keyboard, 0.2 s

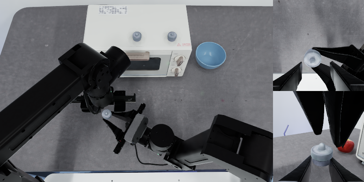R -89 644 225, -87 1 49, 49 -1 87, 25. L -91 597 230, 2 100 0, 100 -2 0, 42. Camera 779, -1 90 44, 100 1 0

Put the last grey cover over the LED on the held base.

R> x25
